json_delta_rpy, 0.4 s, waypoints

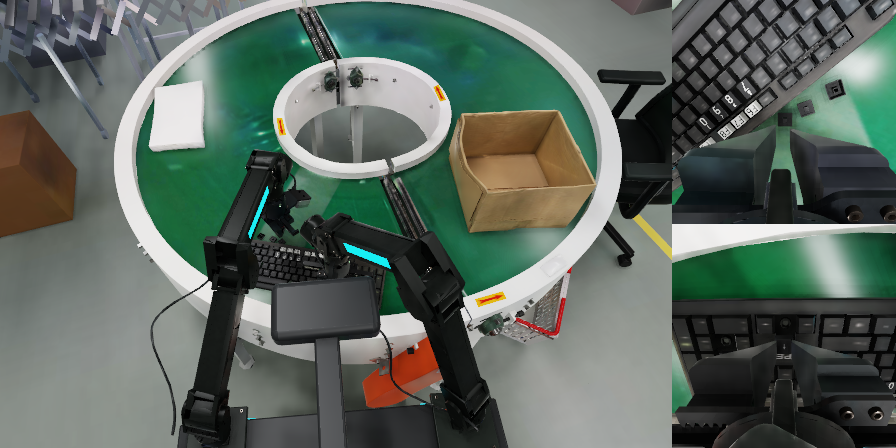R 316 -16 34, 4 -1 -100, 27 96 0, 14. L 471 133 53, -7 2 -100, 81 58 -5, 10. Camera -143 -8 961, 57 -1 -82, -6 -100 -3

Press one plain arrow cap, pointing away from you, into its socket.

{"right": {"position": {"x": 0.9, "y": 1.6, "z": -3.4}, "rotation": {"roll": 0.2, "pitch": -0.2, "yaw": 0.0}, "grip": 0.13}, "left": {"position": {"x": 0.1, "y": 0.2, "z": -0.2}, "grip": 0.11}}
